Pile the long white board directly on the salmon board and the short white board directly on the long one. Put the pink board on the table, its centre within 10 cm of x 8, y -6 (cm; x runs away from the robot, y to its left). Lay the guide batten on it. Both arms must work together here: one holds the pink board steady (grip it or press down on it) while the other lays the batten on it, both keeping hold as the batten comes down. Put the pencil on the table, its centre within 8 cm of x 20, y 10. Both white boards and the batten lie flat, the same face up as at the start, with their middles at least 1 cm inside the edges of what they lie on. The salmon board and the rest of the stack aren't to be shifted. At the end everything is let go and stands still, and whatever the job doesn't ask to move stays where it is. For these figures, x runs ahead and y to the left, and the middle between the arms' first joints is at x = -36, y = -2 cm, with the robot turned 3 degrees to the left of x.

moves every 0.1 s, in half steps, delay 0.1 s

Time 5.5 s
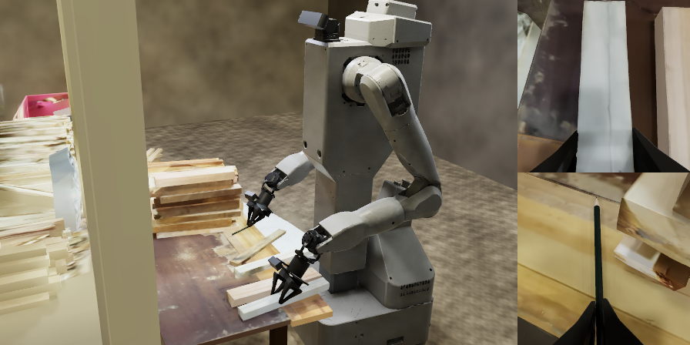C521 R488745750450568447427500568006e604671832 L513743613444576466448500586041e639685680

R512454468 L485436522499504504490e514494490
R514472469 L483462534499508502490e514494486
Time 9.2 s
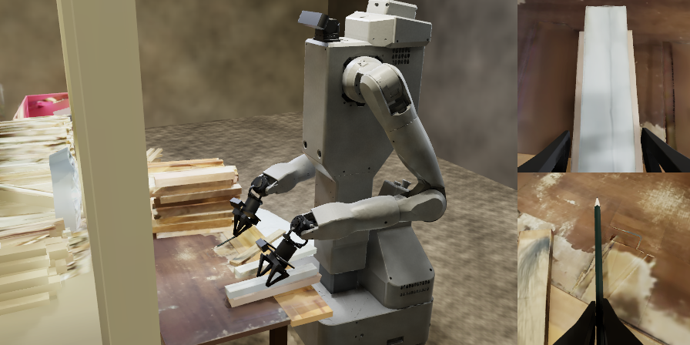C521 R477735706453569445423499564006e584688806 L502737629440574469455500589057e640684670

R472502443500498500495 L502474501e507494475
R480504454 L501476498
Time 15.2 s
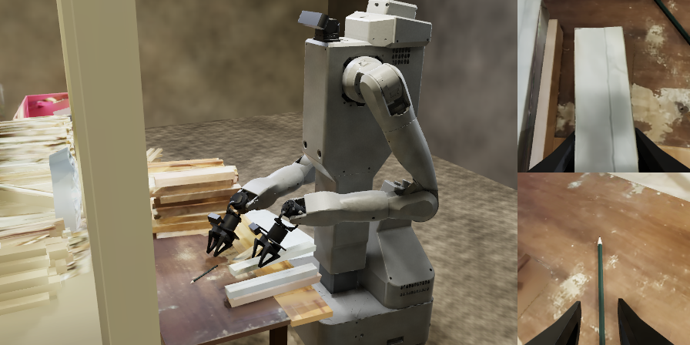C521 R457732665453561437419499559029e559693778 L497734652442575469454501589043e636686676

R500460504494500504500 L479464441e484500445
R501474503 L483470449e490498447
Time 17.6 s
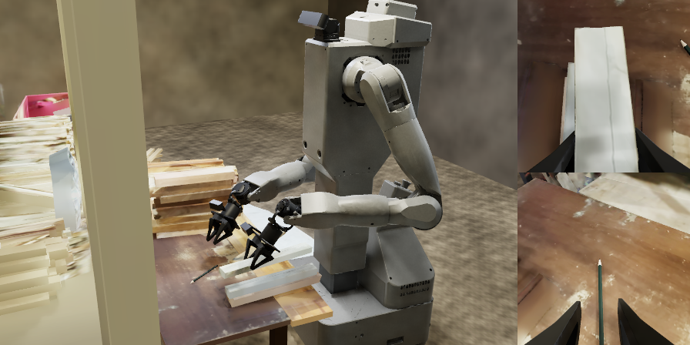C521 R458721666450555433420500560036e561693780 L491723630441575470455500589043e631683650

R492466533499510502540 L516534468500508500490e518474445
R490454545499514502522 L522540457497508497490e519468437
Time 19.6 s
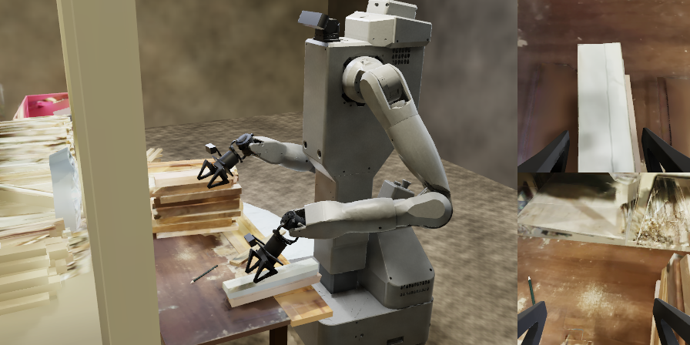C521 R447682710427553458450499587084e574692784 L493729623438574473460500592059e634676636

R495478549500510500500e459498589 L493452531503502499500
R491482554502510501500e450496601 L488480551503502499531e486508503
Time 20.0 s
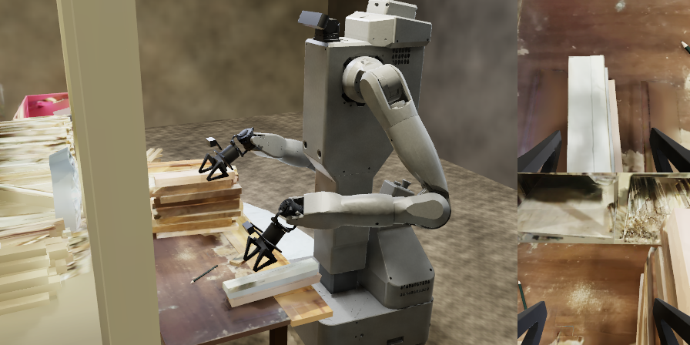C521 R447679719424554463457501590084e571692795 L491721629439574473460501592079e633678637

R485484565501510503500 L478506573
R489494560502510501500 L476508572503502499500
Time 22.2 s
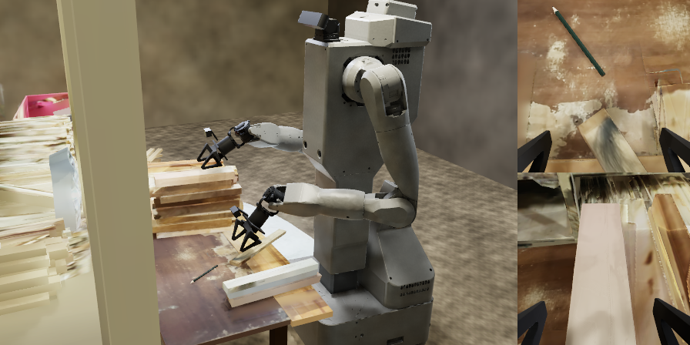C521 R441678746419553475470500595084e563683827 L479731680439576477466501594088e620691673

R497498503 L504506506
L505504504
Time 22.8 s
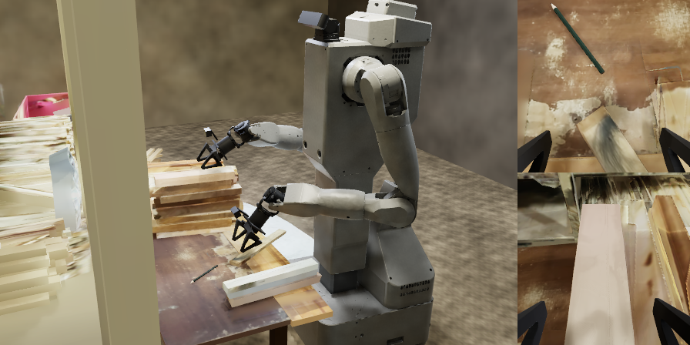C521 R441677746419553475470500595084e561682830 L480732680439576477466501594088e620691674

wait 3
R500504500 L501510503500502500500
R500510500 L503520503500504500500
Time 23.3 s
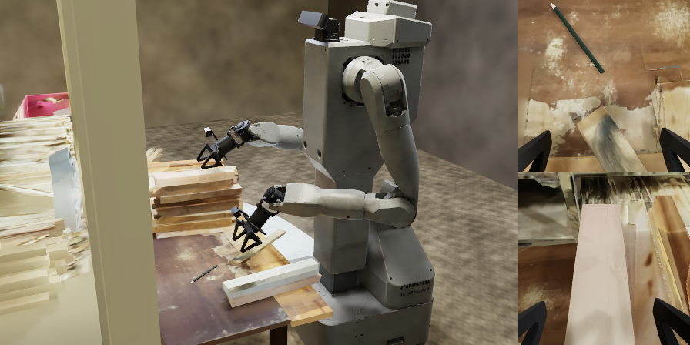C521 R441677746419553475470500595084e561682830 L480732680439576477466500594088e620691674

R502520501 L505540504501506498500
R502528501e488482532 L504552500
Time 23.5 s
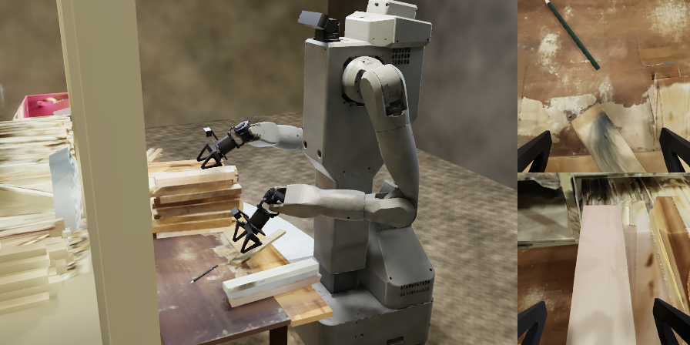C521 R441677746419552475470500596084e561681830 L480734682439576479467499595088e620691673

R502534501e485480535 L504550495498502499500e502500501
R500534506 L503542499
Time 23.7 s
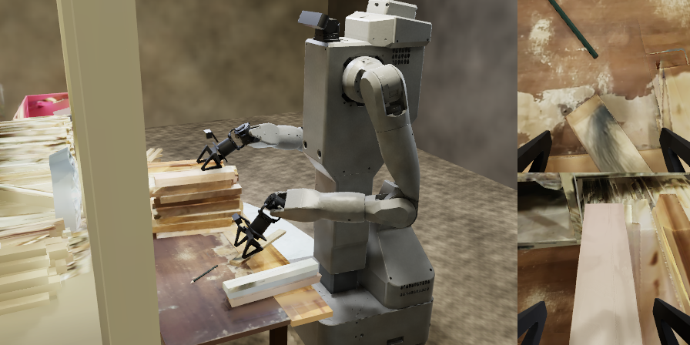C521 R441680745419552474470501595084e560680832 L481740682440577480469500595088e620691672

R497522508 L502526501
R503520503 L499514502
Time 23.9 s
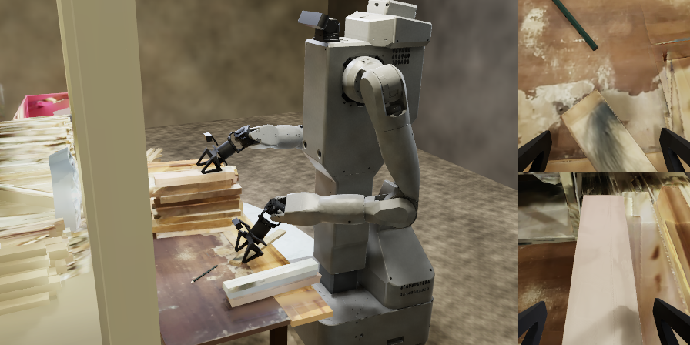C521 R440682746419552475470500595084e559679835 L482744682439577480469501595088e620691673

R504516500 L497508501
R504514500e495492513 L496508499
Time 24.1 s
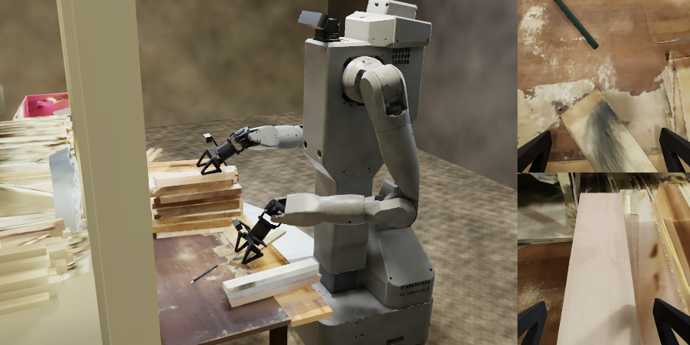C521 R440684746418552475470500596084e559679835 L481745682439577480469500595088e620691673

R503508499501498498460e493492512 L496504499499502502460
R500504504503498499460 L496500499499502502460
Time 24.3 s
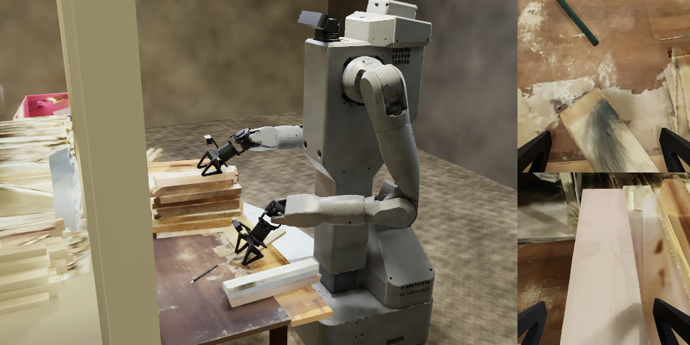C521 R441685745419552474470501595077e559678836 L482746682439577480469500595081e620691673

R499502502500500500460 L498498499500500500460e500500506
R502504501500500500460 L501502498498500499460e500500506
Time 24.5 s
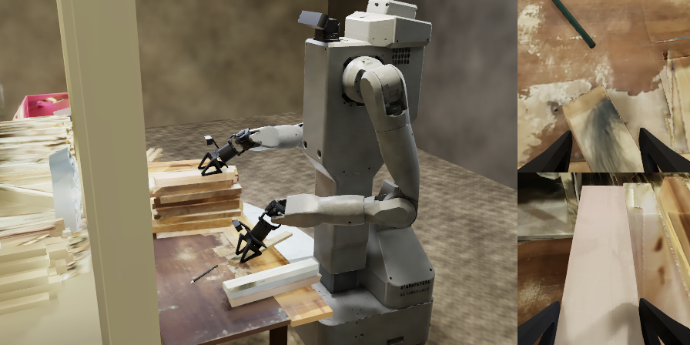C521 R441685746419553474470500595061e558678837 L481745682438576480469500595049e620691673

R502504501501500498460 L502504501500500500460
R500502500501500498460 L501502498500500500460
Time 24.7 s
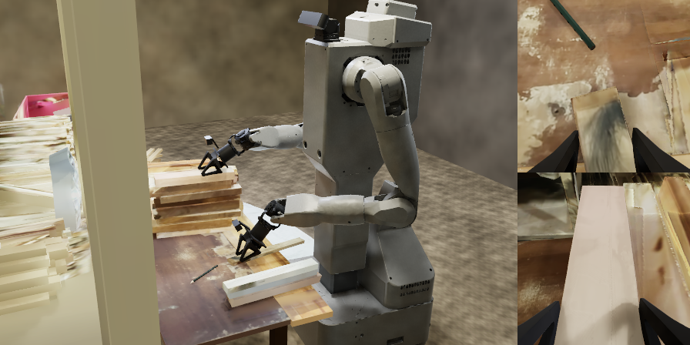C521 R441685746419553474470500595061e558678837 L481745682438576480469500595043e620691673

L501502498500500500460
R500498500 L500492500
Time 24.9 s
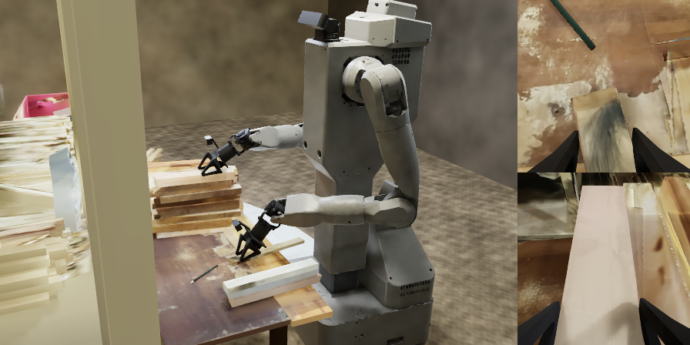C521 R441685746419553474470500595061e558678837 L481745682438576480469500595043e620691673

R502494501 L500484500
R502484501 L502462501
R500478500 L500446500
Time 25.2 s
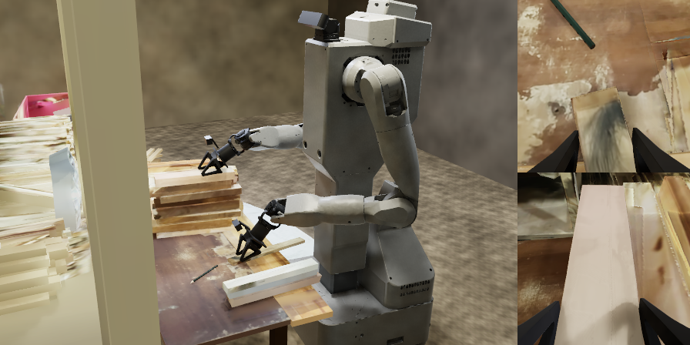C521 R441685746419553474470500595061e558678837 L481745682439577480470501595043e621691673

R500482500 L496452499
R498476499e486494508 L496460500
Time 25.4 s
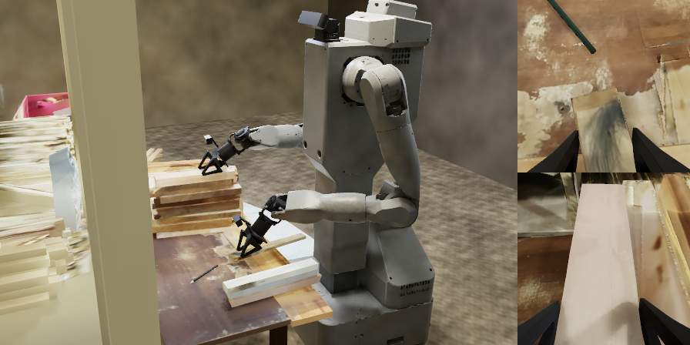C521 R442685746420555475469499595061e558678837 L482740682439577480470501595043e621690673

R496474499e486494510 L498462499
R494470500 L499462502
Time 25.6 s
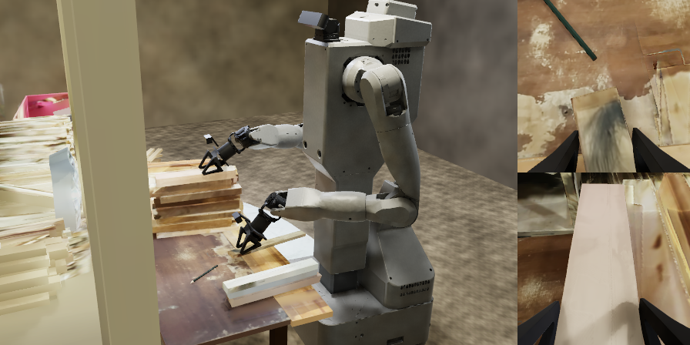C521 R442684746421556475470500595061e558678837 L481737682439577480470501595043e621690674

R493472502 L497464501
R496474500 L498472499
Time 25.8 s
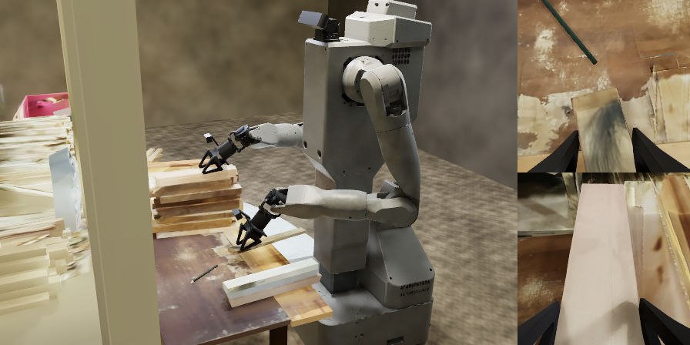C521 R442683746421556474469500595061e557678837 L481734682439577480470501595043e622690674

R493474502 L498476499e500500517
R493476502 L498478499e500500517
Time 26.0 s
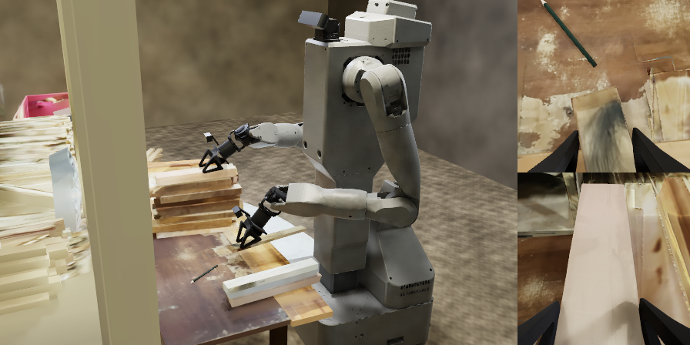C521 R442682746421556474469500595061e557678837 L481732683439577480470500595043e622690674

R493474502 L497478503
R493476502e486494508 L497478501
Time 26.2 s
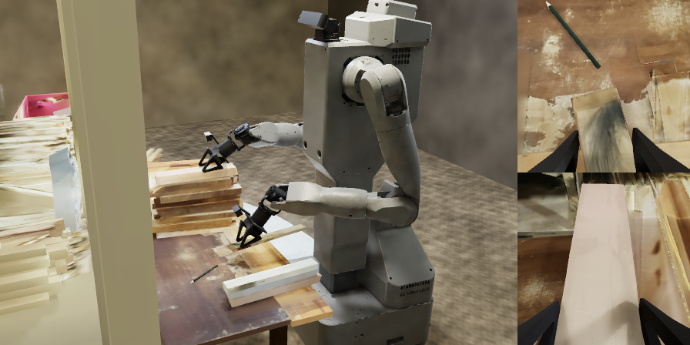C521 R442681746421556474469500595061e556678837 L482731682439577480469501595043e622691676

R494476500e486492510 L497480501
R494478500498500506490 L497484501
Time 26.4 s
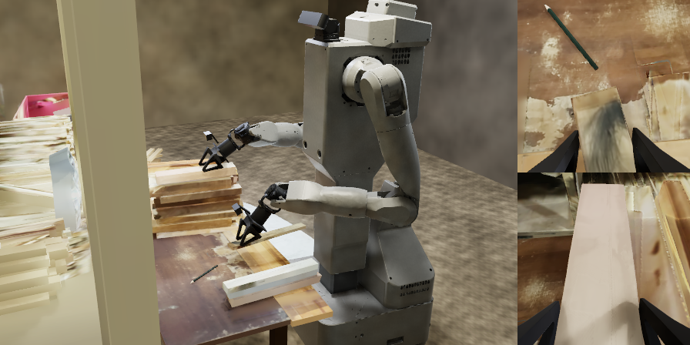C521 R442681746421556474469500595061e556677837 L481729682439577480470500595043e622691676

R493482502498502506490 L500490500
R496486500 L500492500
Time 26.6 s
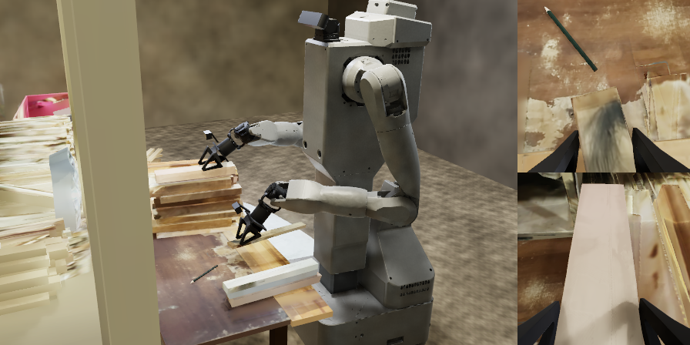C521 R442680746421556474469500595061e555677838 L481728683439577481470500595043e622691677

R496486500 L500494500
R496486500 L498494499
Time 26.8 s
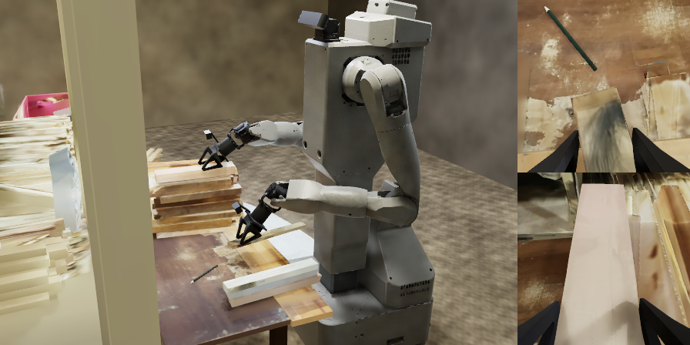C521 R442680746421555474469500595061e555677838 L481728683439577481470500595043e622691677

R496488500 L498494499
R497492501 L498494499
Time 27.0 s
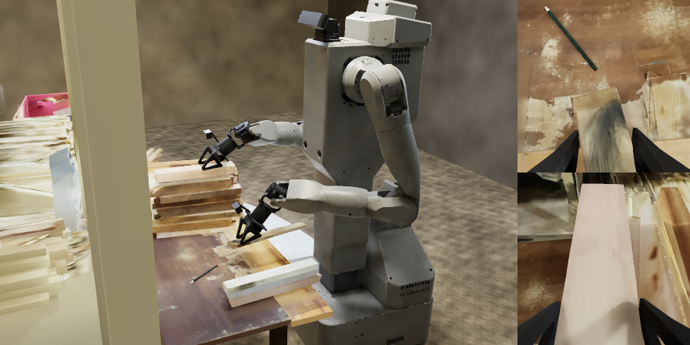C521 R442679746420555474469500595061e555677838 L481728683439577480470500595043e622691677

R497494501 L498496499
hold
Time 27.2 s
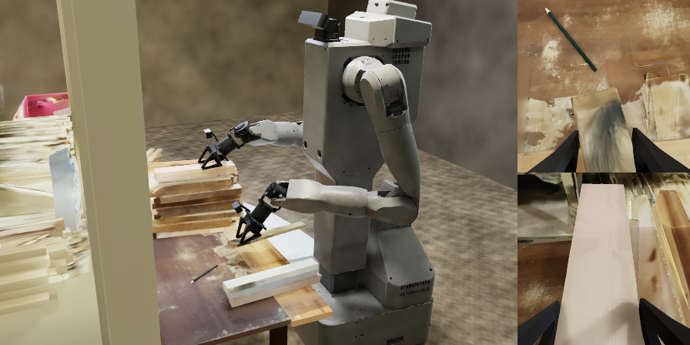C521 R441679746420554474470500595061e555677838 L481728683438576480470500595043e622691677

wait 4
R510500491500496500490 L495498492500504500490
R518500481500494500490 L488496485500506500490
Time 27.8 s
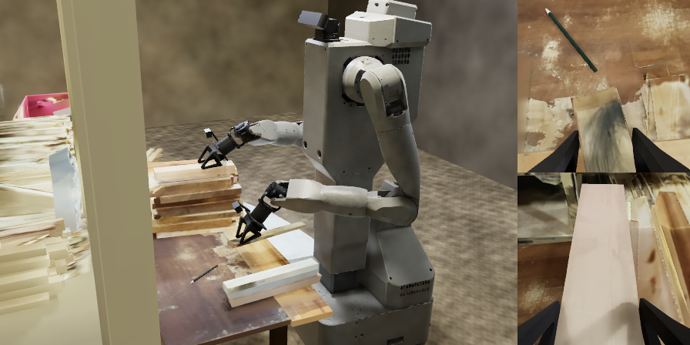C521 R441678746420554475470500595061e554677838 L481728683439576480470500595043e622691677

R535502462500486500490 L478494468500512500490
R550504450500482500490 L466492453498516499490
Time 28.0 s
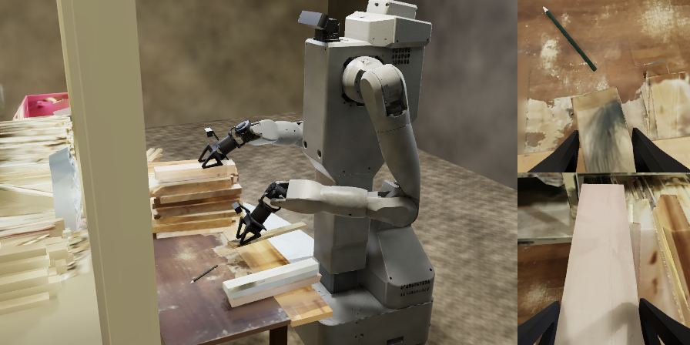C521 R443677744420553473468500595061e554677838 L481728682439577483473499596043e621691674

R544504456501484498490 L470492453497512501490
R542502460501486498490 L472492455497512501490e470492412
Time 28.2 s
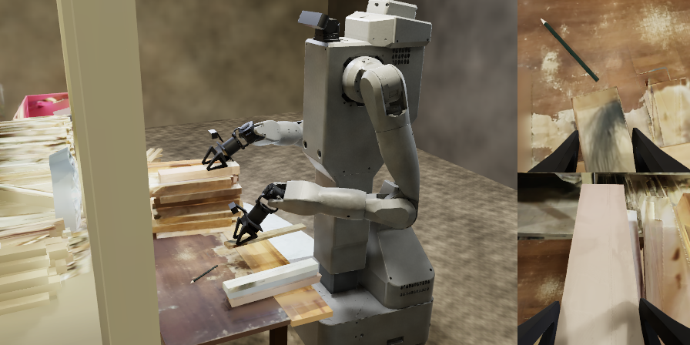C521 R448678739422554468462500592061e555676839 L477726677437577486477500597043e619691669

R546504455500484500490 L473496464500516500490e468486401
R552500447500480500490e487492512 L473498456498518499490
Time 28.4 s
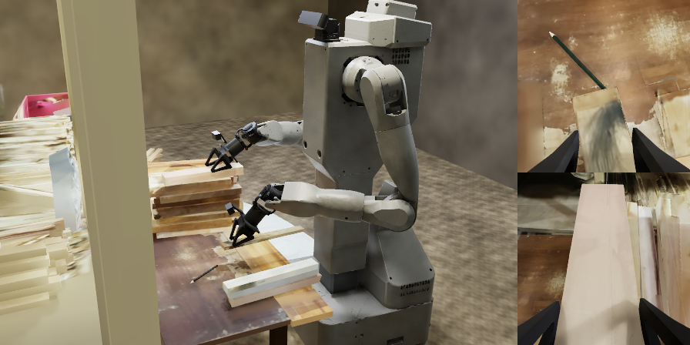C521 R452678735423554465458499591061e555676839 L475726675437577489482498598043e616690662

R556504442498478499490e483492511 L466488443495514502490
R550504446500480500490 L467490450496512500490
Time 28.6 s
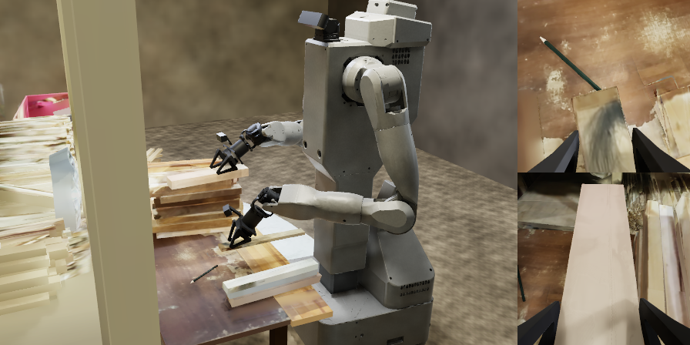C521 R458679729427554459451500587061e554675840 L473726671436577493488499599043e613688653

R548504450502484501490 L471492462498514499490e464474412
R545520453500484500490 L474496473500512500490e464470412
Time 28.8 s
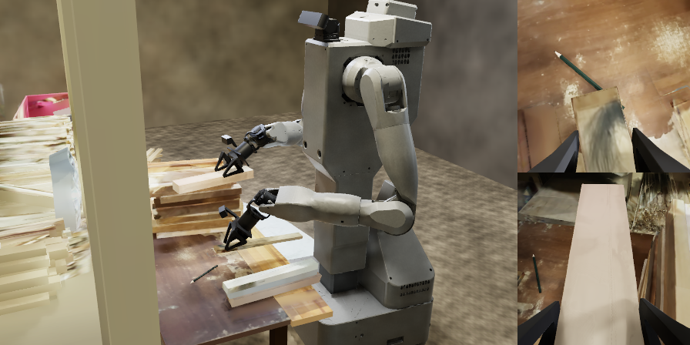C521 R463679724429554454445500584061e553675841 L470725667436577495491500600043e610687647

R543536454498484499490e486492510 L471494468497512501490
R539546459500486500490e484492509 L470492459495510502490
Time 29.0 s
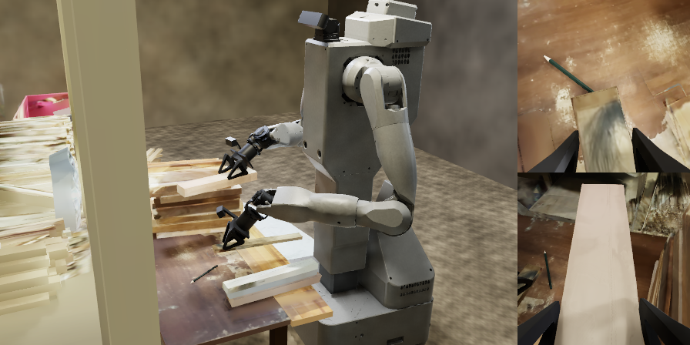C521 R467681719432553450441500581061e552675841 L468725667436577499497498600043e607684639

R524560475502490501490 L471492474497508501490
R511566487500494500490 L476496485498508499490e467476450
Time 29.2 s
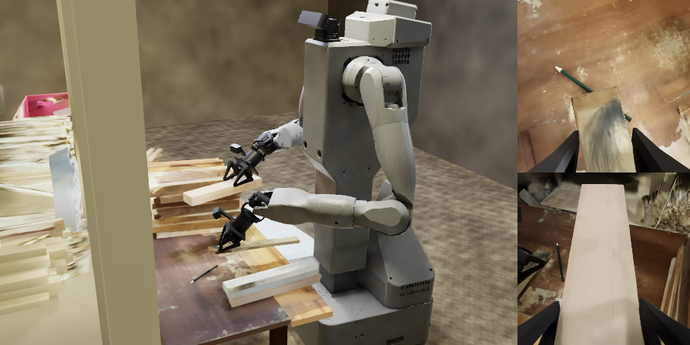C521 R472686714435554447437500577061e551674841 L465724662436577500499500600043e604683635

R509574493 L479498494500508500490e466472447
R510580495 L477494487499506502490
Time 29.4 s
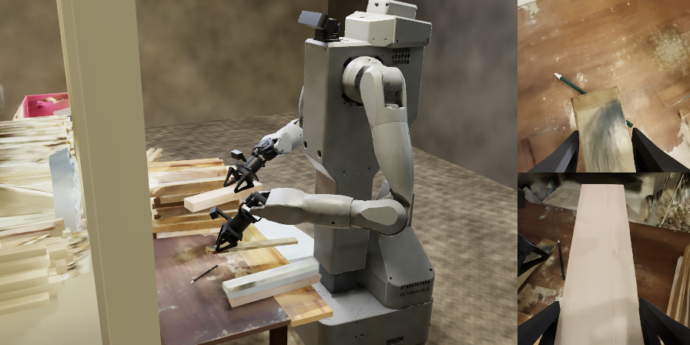C521 R472692713435553446436500577061e551674842 L463725664436577503503499600043e602681631

R507580498 L473490475497504503490
R506582500 L474494488e469480467
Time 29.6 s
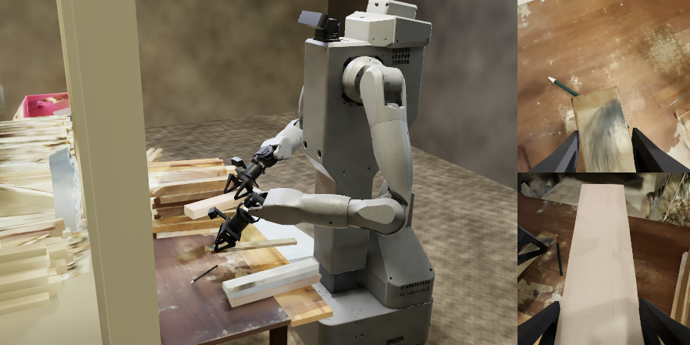C521 R472699713435553446436499577061e551674842 L461724663436577504505499600043e599679628

R508582501 L473496499498506499490e463480467
R506582500 L470496502498508499490
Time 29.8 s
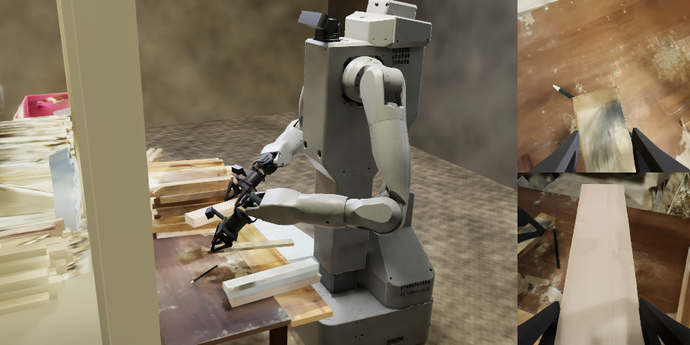C521 R472705713435553446436499576061e551674842 L459724663436576504506500600043e597678626

R509582499 L465492496497506501490
R509580499e525514484 L461494507499506502490
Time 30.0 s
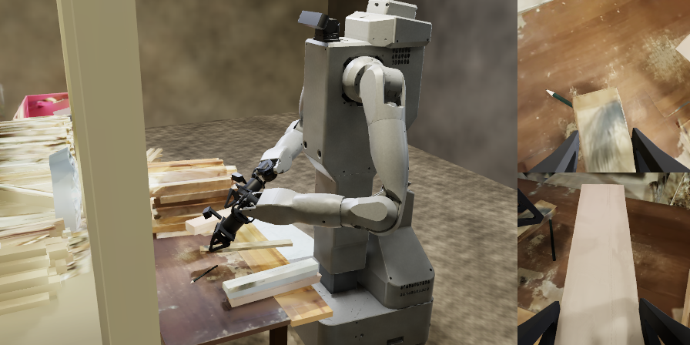C521 R472715714435553446436499577061e553675841 L457724663436577506509500600043e593676624

R508580496e527516480 L459498523502506501490e450488490
R508566496 L468500529502506501490e454486487
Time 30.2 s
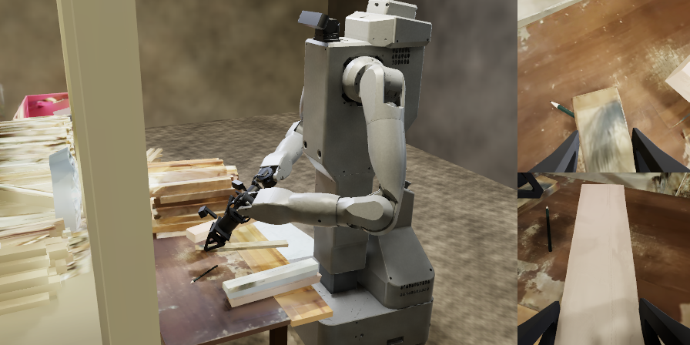C521 R472722713435553446435499576061e554676840 L453724664436577506511500599043e590676623

R511566498 L455494528499506502490
R509566499 L440492525497506503490
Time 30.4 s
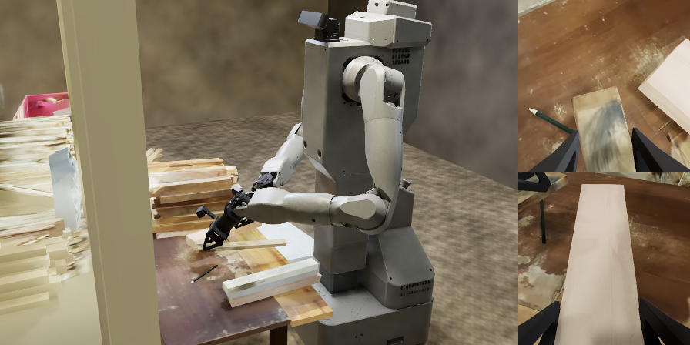C521 R472728714435554446436499577061e556677838 L451726669438577509514499599043e585675623

R508562496 L434494542499508502490
R506550496 L436492553502510501490e426490515
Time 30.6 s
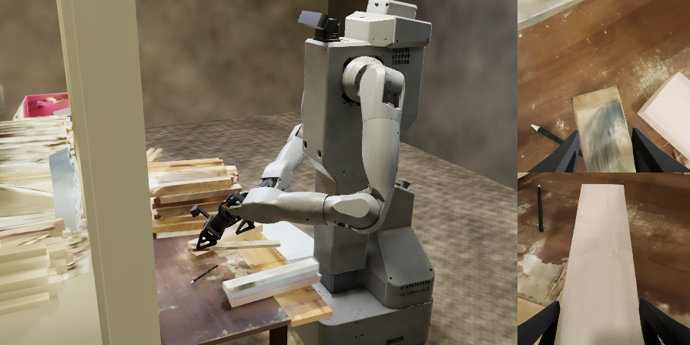C521 R473735714435554446436499577061e556678837 L445726670437577509515501599042e580675624

R503528492 L440496554502510501490e425486513
R502518494 L433492548501510503490
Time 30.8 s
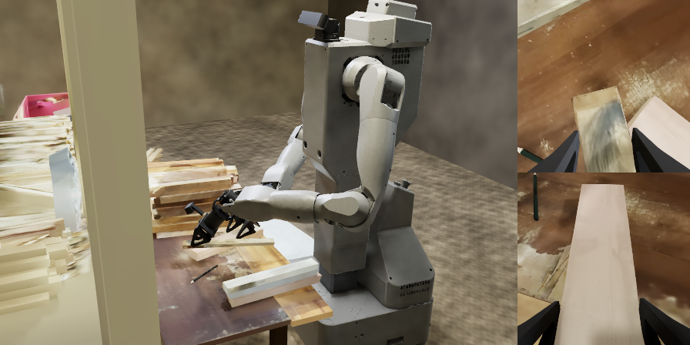C521 R473739714435554446436499577061e557678836 L440726677438577512519500598042e573674627

R504514495 L430492540499508502490
R508516496 L433492544499508502490
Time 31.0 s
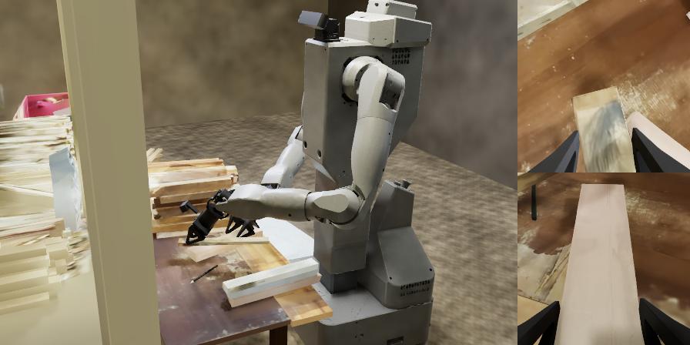C521 R472740714435553446436499577061e556679835 L435727682438577514522500597042e566673629

R507514498 L435498549501510503490
R507510498 L440506553501510503490
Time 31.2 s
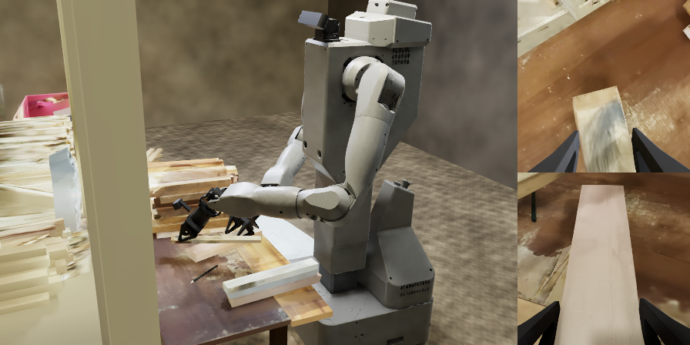C521 R472740713435553446436499577061e556679835 L428726686438577516525500597042e560673632

R507508498 L449518541500506500490
R510508497 L455522535500506500490e444482524
